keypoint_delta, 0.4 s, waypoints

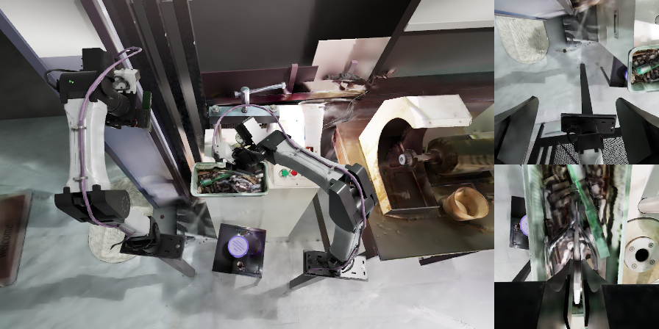R -15 820 419, -59 80 3, -3 -6 100, 8. L -320 637 477, 4 89 45, 100 0 -8, 87. Camera 936, 2 88 48, 100 -2 0

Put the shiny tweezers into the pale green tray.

R500517499499499511499500494 L500500500
